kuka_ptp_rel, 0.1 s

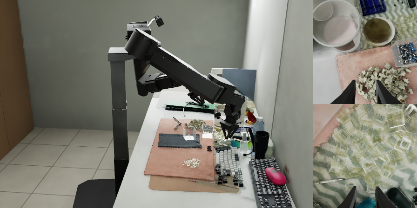R joints -59 20 88 -58 1 67 14, 566 -139 25, -6 6 -100, 83 56 -1, 22. L joints 6 -18 -36 115 13 17 -74, 468 82 140, 53 -24 -82, -41 -91 0, 24. Torso joints 50. Base. Camera 62 -1755 810, 7 94 -34, 100 -8 0

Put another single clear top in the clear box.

R: PTP_REL {A1 -0.36, A2 -0.08, A3 0.01, A4 0.06, A5 0.13, A6 0.14, A7 0.07}
R: GRIP(22.9)
L: GRIP(24.7)
